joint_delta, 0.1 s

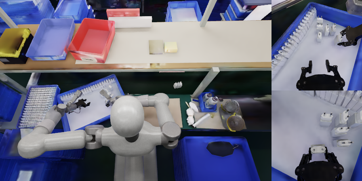R joints 67 -6 -98 -78 103 33 -44, 375 246 59, 36 45 -81, 78 -62 0, 36. L joints -24 111 64 -106 -75 -3 -29, 345 416 154, 57 -41 -71, -58 -81 0, 42. Camera -155 -43 1313, 46 2 -89, 0 -100 -2

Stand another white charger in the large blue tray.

R468489493531461497518464 L500500500500500500500501
